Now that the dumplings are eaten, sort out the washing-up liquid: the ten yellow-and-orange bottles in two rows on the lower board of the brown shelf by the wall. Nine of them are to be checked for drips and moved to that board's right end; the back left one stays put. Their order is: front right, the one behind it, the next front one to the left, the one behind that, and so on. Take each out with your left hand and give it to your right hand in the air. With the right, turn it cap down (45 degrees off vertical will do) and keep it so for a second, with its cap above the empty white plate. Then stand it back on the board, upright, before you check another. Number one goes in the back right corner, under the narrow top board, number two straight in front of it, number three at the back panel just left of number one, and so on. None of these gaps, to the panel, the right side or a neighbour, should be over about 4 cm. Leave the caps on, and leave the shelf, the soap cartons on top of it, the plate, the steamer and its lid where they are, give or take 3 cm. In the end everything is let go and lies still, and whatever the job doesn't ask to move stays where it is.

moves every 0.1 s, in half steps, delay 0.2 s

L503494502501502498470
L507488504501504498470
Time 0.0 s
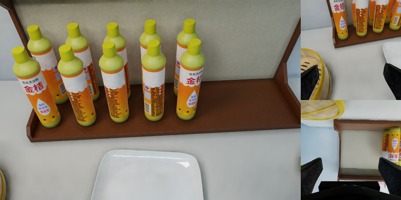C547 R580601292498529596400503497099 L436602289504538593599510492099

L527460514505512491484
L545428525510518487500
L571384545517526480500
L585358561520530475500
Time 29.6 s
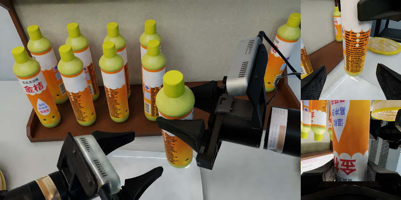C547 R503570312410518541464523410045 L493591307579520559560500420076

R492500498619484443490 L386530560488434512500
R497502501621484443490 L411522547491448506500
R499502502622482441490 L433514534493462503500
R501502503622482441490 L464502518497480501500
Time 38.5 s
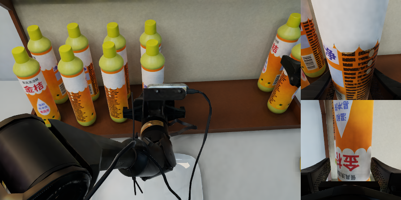C547 R585591370474513596403498474071 L500614365498523597600502501042

R514486434 L501430491
R511472416504496500500 L501426479
R505464412506492501500 L497424470508498498490
R462456428508482502500 L500430453514500497490
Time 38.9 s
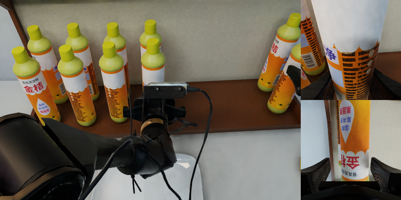C547 R588593361476516596403499476071 L500614363499529596600503500042

R424454444507472504500 L506440440515504498490
R376448450505460503500 L509446431516516496490
R343444447505452503500 L511446427518528494490
R328444433502446504512 L516430430519538493490
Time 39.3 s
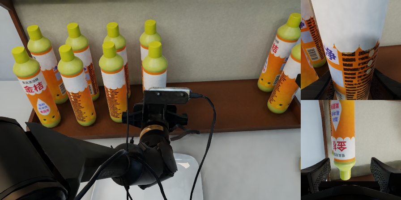C547 R580587351465514593406498465071 L501613354503532595600504496042

R330450422501446503512 L523416435520546491490
R341458408498446499506 L528390438521550489490
R349464399497448498500 L530370439519550488490
R364470389498450496500 L527372437519550488490
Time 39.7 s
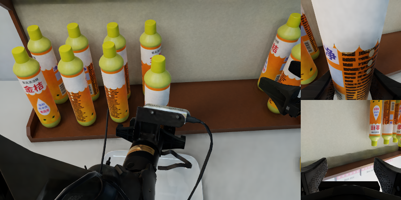C547 R552578339438512578421497438083 L504610341527532591596503471042

R372472383498450496500 L523380435517550487490
R391476380496454495500 L525410424516558486490
R404478381497456493500 L530434413514566488490
R431486402498466496500 L533448408513570487490
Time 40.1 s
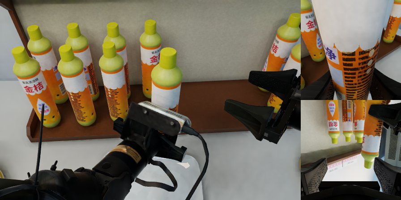C547 R531572321419514557442498418083 L507598330553530579583501444042

R452490422498474496500 L535450407514570485490
R472494453499486497500 L531444425513554482490
R483496474499492497500 L527436444513540478490
R493498489 L521434469512524477490
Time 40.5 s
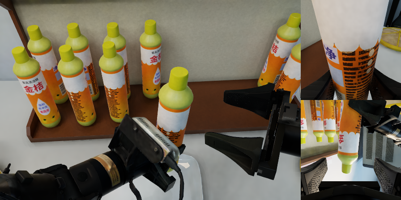C547 R521570307411517543456499410083 L510600316577533555558501418042

R495498492 L515436483511512478490
R497496493 L511440493511506478490
R496496495 L509440496512504479490
R498496496 L509440496511502481490
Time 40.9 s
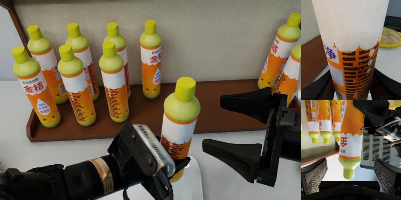C547 R521571306411518542457498410083 L511599312582531548551500414042

L510444495511502481490
L509452496510502483490
L507466500507502488490
L504482500504502493490
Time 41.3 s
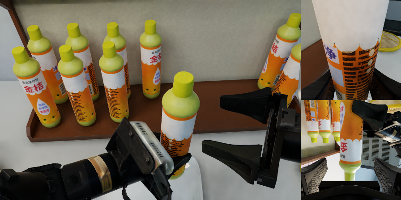C547 R520570306411518542458499409083 L512594312584525549550500414042

L502492501
hold
hold
hold
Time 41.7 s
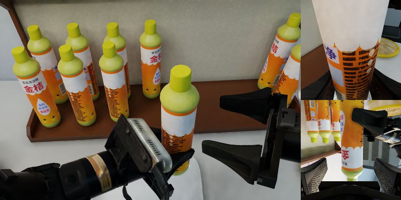C547 R520570306411518541458499409083 L513592312585522548550500413042

R493498503
R488498504
R465496519
R444494531
R430496542
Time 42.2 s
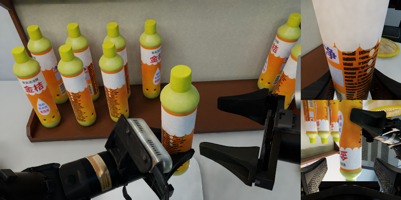C547 R517570306410518540459499409083 L513592312585522548549500413042

R426498544
R446498535
R466500526
R483500516501502503460
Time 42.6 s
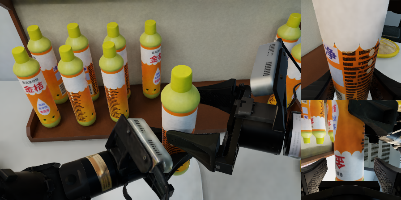C547 R506570311410518541459499409083 L513592312585521548549500413042

R492502509502502501460
R498502508500502500460
R499502506500500500460
R497502505500500500460
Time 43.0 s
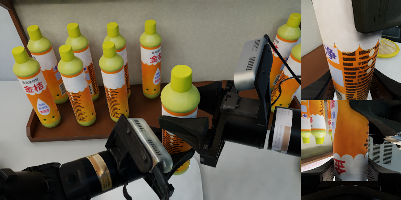C547 R505570312411518542458499409047 L513592312585521548549500413042

R497502505500500500460
R497502505500500500460
R500502504500500500460
hold
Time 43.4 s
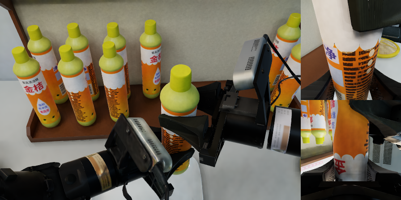C547 R504570312411518541458499409045 L512592312585521548550500413042

hold
L501500498500500500536
L501500498500500500536
L501502498499500502529
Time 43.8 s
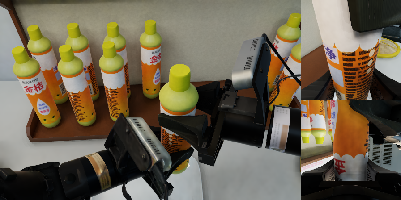C547 R504570313411518541458499409045 L512591312585521549550500413048

R499482495 L495528497493498508510
R495466492506498509490 L491542499490496513500
R495466492506496509490 L491540499491496511500
R497468493505498508490 L491536499492498509500
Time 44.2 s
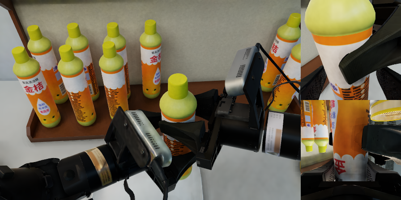C547 R505575313412523542456498410045 L514586313586515548549501413077

R496474495505498508490 L494526499493498508500
R498482496 L496518500495498504500
R498492499 L497510498
L483502490
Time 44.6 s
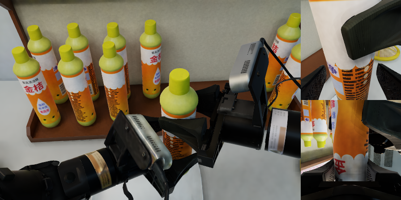C547 R505571313411519542457499410045 L513590312585520549550500413077

L469496481
R500500500504500498490 L444488468
R498500499508498495490 L426478460
R495498497527496486490 L412482472501488498500
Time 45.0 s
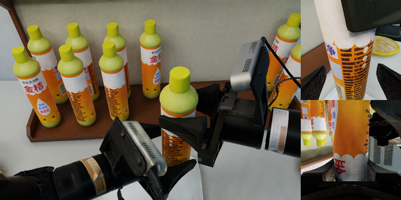C547 R505571313411518542457499410045 L508592310584523549551500414077

R491498495547492477490 L406490485500478500500
R488498493577488462490 L396508517498458503500
R489500495596486453490 L387524544496442507500
R490500497610484445490 L386530557493436508500
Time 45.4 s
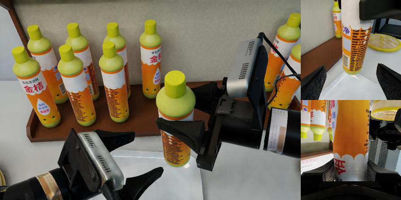C547 R503570311410518541464524410045 L492592307578524558560499420077

R492500498616484444490 L385526561494434506500
R494500499619484443490 L413516548496450502500
R497502501620482442490 L435508533499464502500
R501504503621482440490 L465502519502480501500
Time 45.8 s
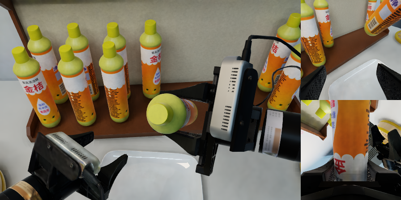C547 R501570310411518541489580441045 L475598316552531579584500445077

R501504503622482441490 L483500508502490501500
R501504503623482439490 L492498505
R500504500623480439490 L496498502
R502504501621480440490
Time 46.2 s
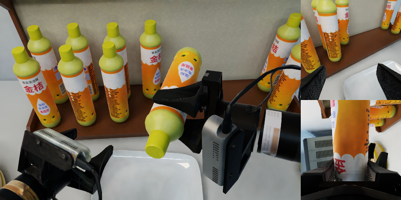C547 R501569311411518542521598503045 L471598318545531584588501453077

R502506501620482442490
R502506501604484448490
R502506501588486455490
R502506501558492470490
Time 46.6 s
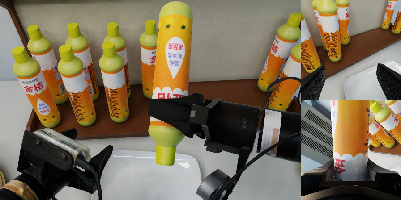C547 R501569311411517542542566562045 L471598318545531584588501453077

R502506501536494480490
R502506501519498488490
R502506501509500494490
R502506501506500494490
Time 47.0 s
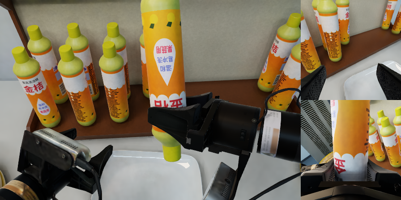C547 R501569311411517542545544578045 L471598318545531584588501453077

R502506501
R502506501
R502506501
R502504501
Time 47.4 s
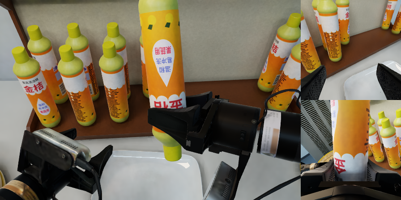C547 R501569311411517542545542579045 L471598318545531584588501453077

hold
hold
hold
hold
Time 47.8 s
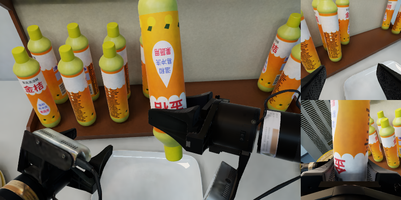C547 R501570311411518542546541579045 L471598318545531584588501453077

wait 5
R500500500493502503490
R500500500491502504490
R498490511471508520490
R496482521454514533490
R497460547430522561490
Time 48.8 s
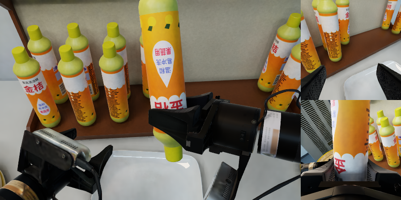C547 R501570311411518543546545576045 L471598318545531584588501453077

R499444572415530582490
R511436601408536601490
R525432616409540611490
R545442626416542620490
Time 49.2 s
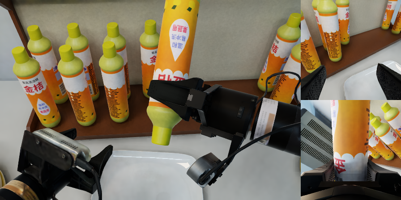C547 R501563321416506554531586540045 L471598318545531584588501453077

R562450629422544621490
R584468628430546623490
R597482625436548625490
R614504613445552626490 L504500505
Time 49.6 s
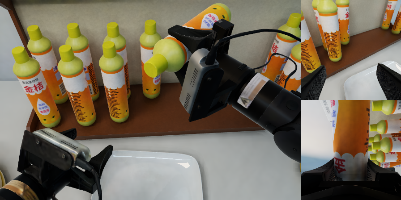C547 R509557342438490578472595490045 L471598318545531584588501453077

R625522606450558624490 L509502508500498500500
R634546588460562621490 L528508531500490500500
R639564572464566616490 L549512553501482498500
R639582556471570595490 L575514585504472498500
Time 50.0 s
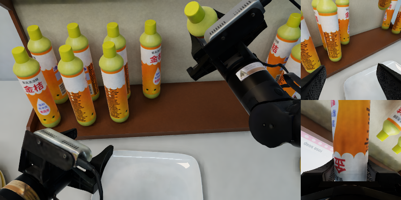C547 R528562361478491597413547485045 L472599319544532584588501453077

R635594544473572575490 L593516605507464497500
R617588546477560545490 L603522619508458498500
R604578552482550522490 L607526621508454498500
R582550569490530505490 L594530623508448498500
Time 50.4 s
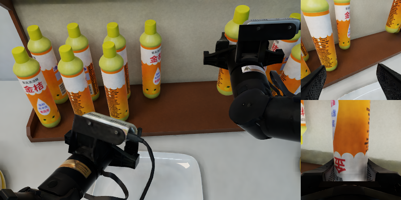C547 R548578369519510598402502519045 L488603335530530590595501468077

R563528581496516495490 L581534622508442498500
R547512585500506493490 L547536611507440500500
R536508583501500494490 L523536596506438501500
R523508563501496494490 L500532573503446502500
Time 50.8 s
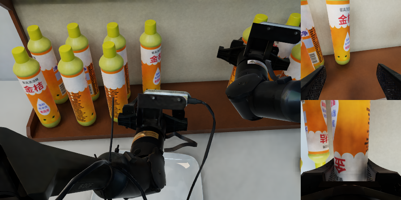C547 R561586381533517593406498534045 L504608356502525597600500498077

R514506546501494491490 L488526554503452502500
R507502527501494491490 L487518532501468503500
R501496517501496491490 L489512519501478503500
R501494510501496494490 L493506508501488503500
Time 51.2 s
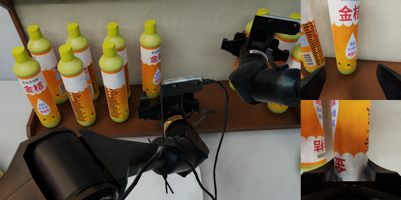C547 R564588389533517593406498534045 L504613367476523594597501524077

R500494507501496494490 L495502504502494501500
R501494505501498494490
R504494505501498494490
R502494504501498494490
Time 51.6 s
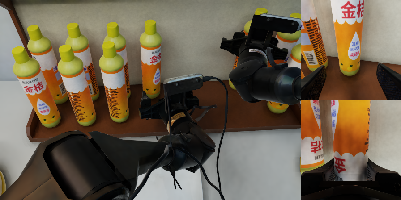C547 R563588390532517593406499533045 L503614367472523593596502528077

R503496502
hold
hold
hold
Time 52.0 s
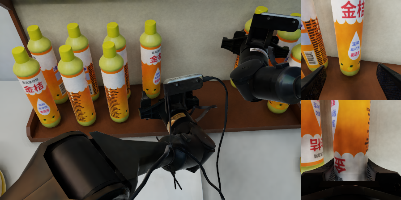C547 R564587390532516594405501532045 L503614367472523593596502529077

hold
R500506500 L500500504
R501508498 L498500511
R504518498 L490498536
R505530496 L480498560
R508538495 L473500579
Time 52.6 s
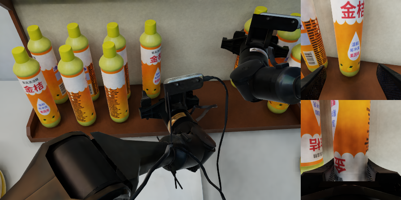C547 R564587390531515594405502531045 L503614369471522593595501530077

R511542493 L472500588
R513530494 L482500571498506503500
R512518496 L490502550498506503500
R509516496 L501502526498506503500
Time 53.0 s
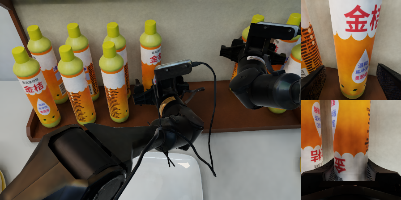C547 R564592390530516594405501530045 L497614382469522593595500531077

R508516495 L507502511499506502500
R509516494497504501527 L511502505499506502460
R508516495497504501527 L511500502499506502460
R508516495497504501522 L511500502497506501460
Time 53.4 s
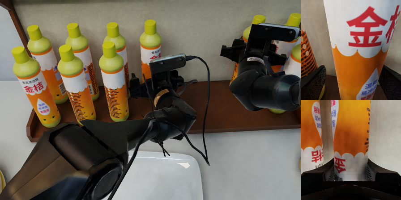C547 R564592390530515594405501531049 L496614385469522593595501531063

R502526497493500503500 L508502502497504501460
R499530497491498504500 L506502501498504499460
R499530497492498502500 L506502501498502499460
R497528498492498502500 L506502501499502497460
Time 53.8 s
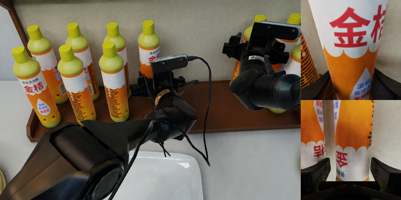C547 R565590390532512594405501533071 L497614385470522593595503530042

R497522498493498503500 L504500500499502497460
R498516499 L503490499
R498512499 L503480499
R500508500 L503450495
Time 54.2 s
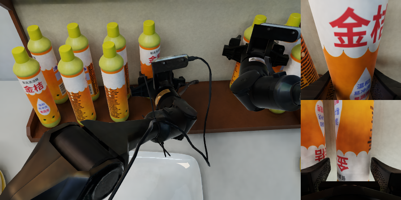C547 R565592389531514594405501532071 L497614385471522593596503529042

L502420492
R499500495 L507418474
R496498488 L511416460506498501490
R487492459 L519422434512496503490
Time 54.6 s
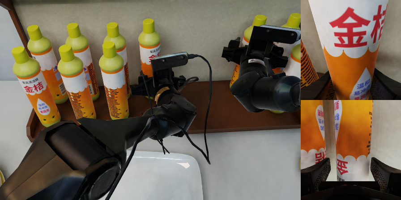C547 R565593389531516594405501532071 L498613384473529592596503528042

R475480433 L522430417515496502490
R465460418507498500500 L519438406516502500490
R460446415513496501500 L516440404517510499490
R457412436527484502500 L511438408518530497490
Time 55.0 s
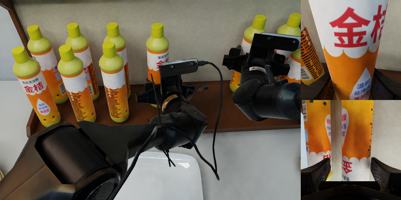C547 R563594380531518593405502531071 L503613371475531592597505524042

R453382458539472505500 L508434414521544496490
R431346463553450509500 L514436412520558494490
R414324457559434510500 L518440413519566493490
R400330430555420510512 L520428421520564491490
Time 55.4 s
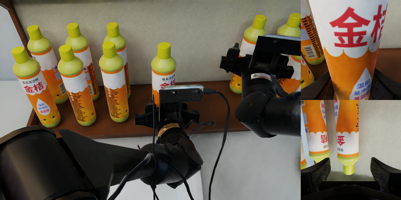C547 R555580372517505598402495517071 L505613354497531595600505501042

R391346406548412506512 L520412428521558489490
R387386378533408499506 L520382440522552487490
R384420359521406492500 L516358447523546486490
R393468341506408483500 L514360446523548486490
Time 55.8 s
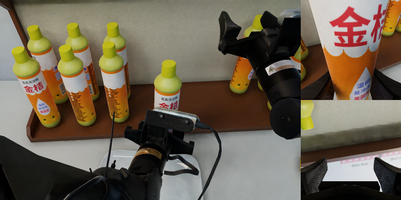C547 R539555359472478593405490469083 L508611339532534588594502465042

R403502331496412476500 L515374441523550486490
R424544325483422466500 L517406426520558486490
R440572325477428458500 L520428414518566485490
R466590344473444456500 L522438413518566483490
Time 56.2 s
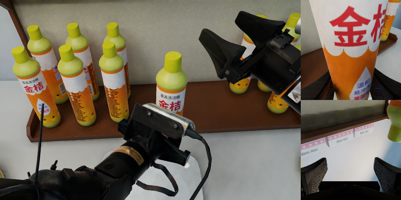C547 R523553333428483568432498427083 L509599328557532576580500440042

R484596364473456456500 L528438416517562480490
R497574405480472464500 L527430439518546478490
R504552439487484476500 L525424459517532475490
R503524472494492487500 L520426479516520474490
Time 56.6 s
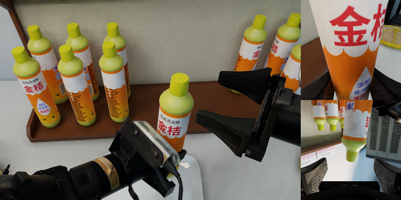C547 R519567309411511545455499411083 L510601314578534553557500418042

R503508488499498495500 L517428492515510476490
R500498496 L514430497515506476490
R501496498 L513432498515504476490
R501496498 L513434501513504478490
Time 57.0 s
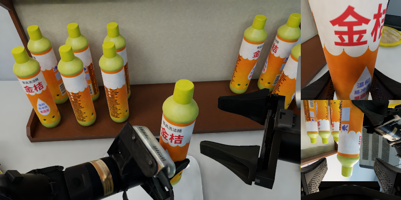C547 R520571306411517542458498409083 L511600312581533548551499414042

R499494497 L513434501513504478490
R499496497 L512440500512504479490
L512454500510504483490
L508468502507502488490
